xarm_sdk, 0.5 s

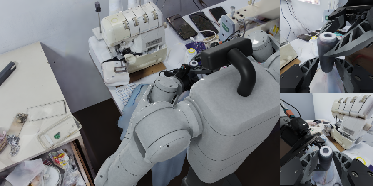R 326 -126 152, 44 74 -50, 86 -51 0, 37. L 326 -122 100, 43 -75 -50, -87 -49 0, 40. Camera -357 428 1178, 52 -25 -81, -43 -90 0
right.set_servo_cartesian([326.3, -125.6, 151.9, -179.8, -60.1, 59.0])
right.set_gripper_position(396)
left.set_servo_cartesian([326.5, -122.2, 99.9, -179.7, -60.0, -60.8])
left.set_gripper_position(428)

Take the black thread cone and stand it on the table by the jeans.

right.set_servo_cartesian([327.0, -125.7, 151.6, -180.7, -60.1, 59.8])
right.set_gripper_position(0)
left.set_servo_cartesian([326.8, -122.1, 99.7, -179.6, -60.0, -60.8])
left.set_gripper_position(729)
